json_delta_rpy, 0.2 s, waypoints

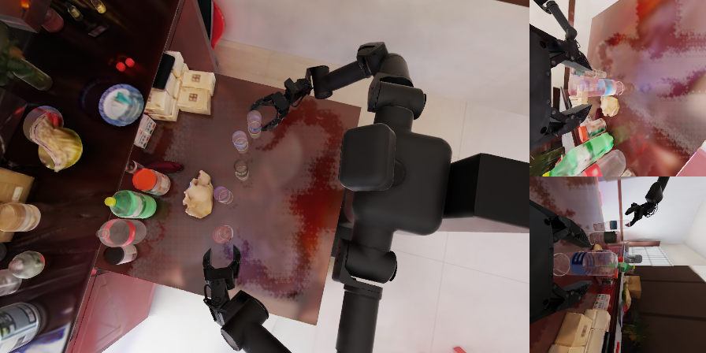R 424 -202 157, 63 78 -6, 78 -63 0, 80. L 406 315 239, 25 -62 -74, 92 38 0, 79. Camera 275 207 1349, 4 -16 -99, -97 -24 0

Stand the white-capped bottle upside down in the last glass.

{"right": {"position": {"x": -27.3, "y": -32.8, "z": 1.5}, "rotation": {"roll": 0.2, "pitch": 0.3, "yaw": -0.1}}, "left": {"position": {"x": 0.0, "y": 0.0, "z": -0.1}, "rotation": {"roll": 0.0, "pitch": -0.1, "yaw": 0.0}}}
